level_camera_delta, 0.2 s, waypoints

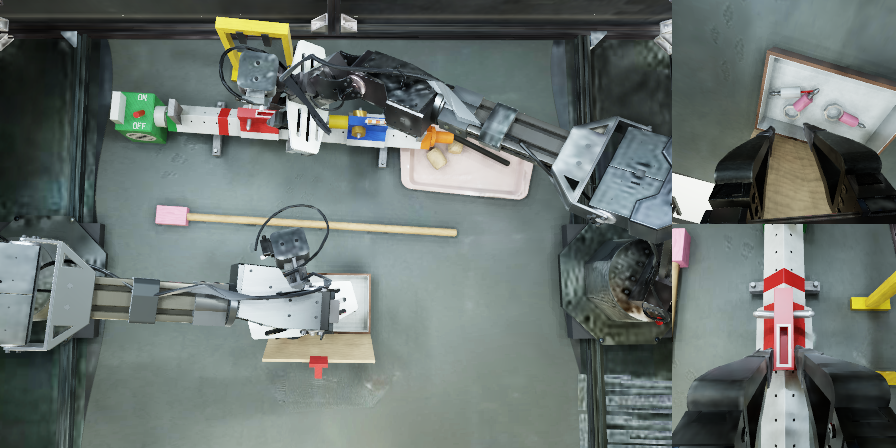R -88 787 248, -60 80 3, 8 1 100, 14. L -53 841 -55, -17 98 -5, 95 17 26, 29. Camera 897, 1 99 10, 100 -1 0

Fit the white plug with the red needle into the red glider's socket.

R500500500500500500486 L499507499498502494501
